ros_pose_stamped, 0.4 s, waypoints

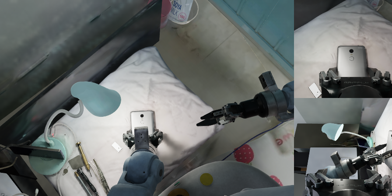R 266 -186 190, 41 91 0, 0 0 -100, 96. L 373 -67 8, 40 -30 -87, -59 -81 1, 77. Camera 183 70 1352, 19 -15 -97, -63 -78 0
right_pose: {position: {x: 0.2665, y: -0.1861, z: 0.1899}, orientation: {x: -0.690, y: 0.149, z: -0.150, w: 0.692}}
right_gripper: {position: 0.0956}
left_pose: {position: {x: 0.3734, y: -0.0671, z: 0.0077}, orientation: {x: 0.919, y: -0.297, z: 0.245, w: 0.084}}
left_gripper: {position: 0.0770}

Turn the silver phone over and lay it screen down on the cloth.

right_pose: {position: {x: 0.2666, y: -0.1863, z: 0.1899}, orientation: {x: -0.690, y: 0.148, z: -0.150, w: 0.693}}
right_gripper: {position: 0.0950}
left_pose: {position: {x: 0.3744, y: -0.0658, z: 0.0079}, orientation: {x: 0.919, y: -0.296, z: 0.246, w: 0.084}}
left_gripper: {position: 0.0645}
